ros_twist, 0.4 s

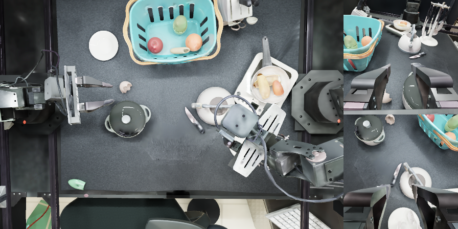R -60 -118 249, 20 42 -88, 84 -54 -6, 31. L 25 187 161, 5 -94 -33, -98 -11 14, 33. Camera -2 0 803, -5 3 -100, -1 -100 -3

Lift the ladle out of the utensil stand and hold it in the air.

right_twist: {linear: {x: -0.068, y: -0.095, z: 0.021}, angular: {x: 0.03, y: -0.05, z: -0.14}}
right_gripper: {position: 0.030}
left_twist: {linear: {x: 0.005, y: -0.048, z: 0.056}, angular: {x: 0.00, y: -0.03, z: 0.00}}
left_gripper: {position: 0.032}
